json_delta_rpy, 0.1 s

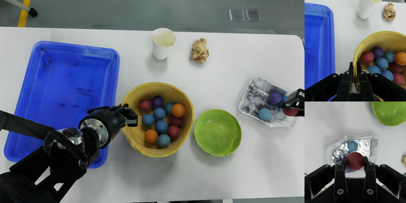R 325 -252 140, 20 11 -97, 47 86 20, 39. L 321 229 142, 54 -31 -78, -17 -95 26, 9. Camera 158 198 714, 30 -8 -95, -1 -100 8

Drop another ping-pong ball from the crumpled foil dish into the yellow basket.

{"right": {"position": {"x": -1.1, "y": 25.5, "z": 5.8}, "rotation": {"roll": 3.2, "pitch": 0.7, "yaw": 0.2}, "grip": 0.41}, "left": {"grip": 0.00}}
